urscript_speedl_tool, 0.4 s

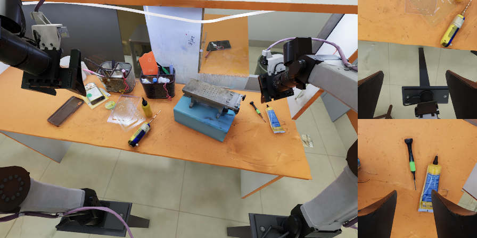R 335 505 433, -1 86 52, 98 -11 19, 48. L -323 322 324, 4 88 47, 100 0 -8, 87. Camera 624, -3 83 56, 100 4 0

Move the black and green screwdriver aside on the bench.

speedl(in_tool([-0.034, -0.019, 0.112, 0.01, -0.13, -0.11]), a=5) # right
rq_move(115) # right
speedl(in_tool([0.000, 0.000, 0.000, 0.00, 0.00, 0.00]), a=5) # left
rq_move(0) # left
